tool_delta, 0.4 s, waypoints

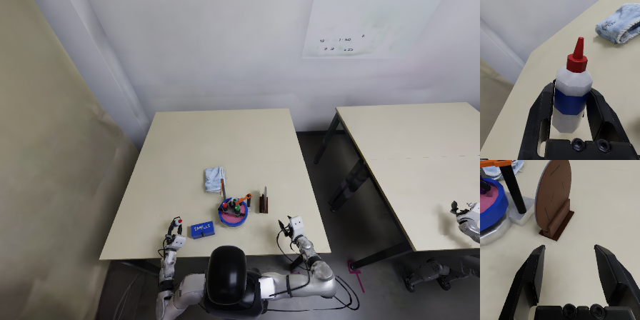R 205 938 352, -35 36 86, 93 1 37, 48. L -334 959 346, 1 -1 100, 76 65 0, 32. Camera 1072, -1 79 62, 100 2 0

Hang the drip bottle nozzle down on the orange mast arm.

R500500500500500500501 L555504524488521565468
